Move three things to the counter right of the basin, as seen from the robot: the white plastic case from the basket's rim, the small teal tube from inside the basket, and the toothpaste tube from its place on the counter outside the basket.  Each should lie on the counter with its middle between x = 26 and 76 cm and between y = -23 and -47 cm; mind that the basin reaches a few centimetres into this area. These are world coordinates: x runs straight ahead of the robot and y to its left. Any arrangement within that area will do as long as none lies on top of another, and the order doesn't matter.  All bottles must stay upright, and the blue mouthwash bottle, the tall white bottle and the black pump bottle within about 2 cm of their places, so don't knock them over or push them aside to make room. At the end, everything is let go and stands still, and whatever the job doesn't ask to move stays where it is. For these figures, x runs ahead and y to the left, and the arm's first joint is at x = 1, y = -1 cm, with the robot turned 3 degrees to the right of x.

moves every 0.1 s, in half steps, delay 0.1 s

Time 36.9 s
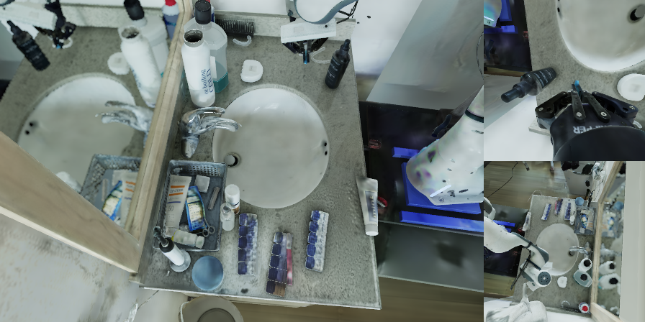C562 R551678430523597496403523507007e616552367

R491578526
R489568526
R487550523
R485536523
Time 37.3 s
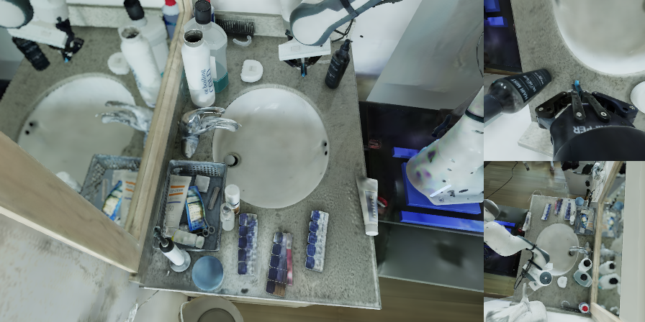C562 R551690430524597498403524506007e610555370

R485516523
R485504521
R485498521
R485498521
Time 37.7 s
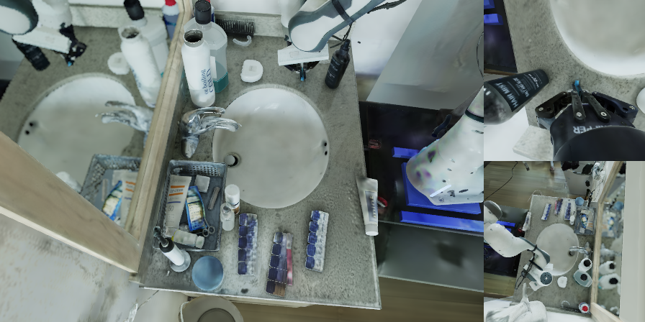C562 R551695431524597498403524507007e607557371

R485498521
R485498521
R485498519
R487498517
R489498512
R494498506
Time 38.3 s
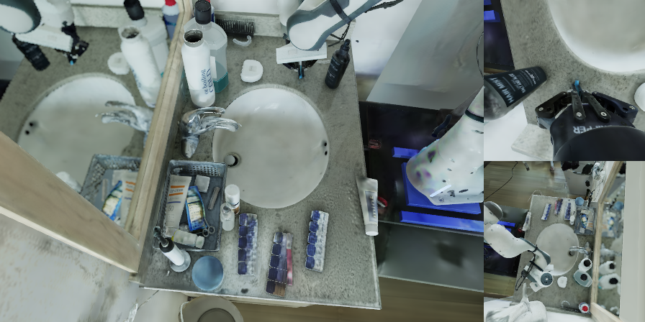C562 R550695433523597499403524507007e606557371

hold
R504498498
R506498496
R506498496
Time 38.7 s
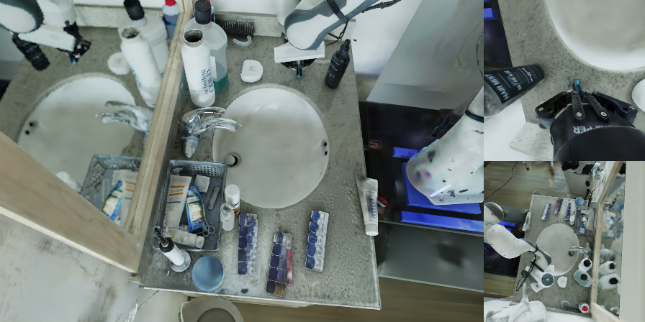C562 R549695434524597499403524507006e605558372

R504498496
R504498496
hold
hold
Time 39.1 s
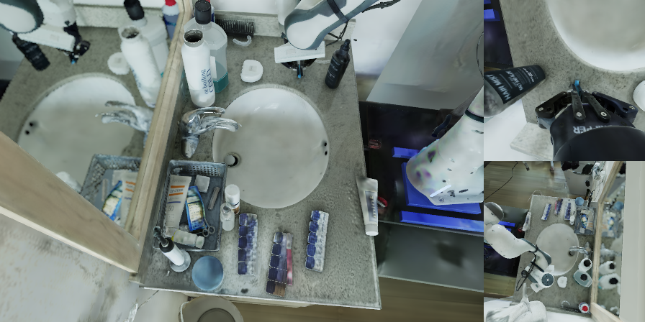C562 R549695434524597499403524507006e605558372

hold
R502498498500500500522
R502498498500500500522
R502496498500500500520
R500496500500500500511
